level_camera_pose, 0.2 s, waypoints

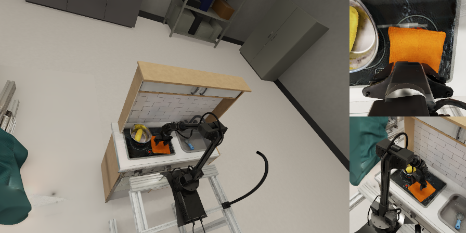R 284 815 582, 0 100 1, 96 -1 29, 49. Camera 916, 31 68 67, 91 -41 0
R571704395500600501596499529049

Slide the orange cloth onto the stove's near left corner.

R568706393500600502596499529050
